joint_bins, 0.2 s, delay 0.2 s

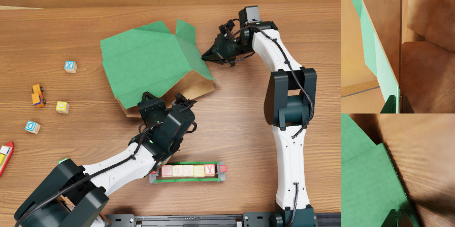R joints 6 155 129 -51 -49 26, 536 -76 23, 9 76 -64, -22 -61 -76, 0. L joints -43 92 38 13 -57 54, 349 110 135, 88 32 -36, -34 -13 -93, 3. Camera 37 37 882, 33 1 -94, -2 -100 -1

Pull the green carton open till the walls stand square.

128 129 129 128 128 128 0 124 135 143 116 125 123 1
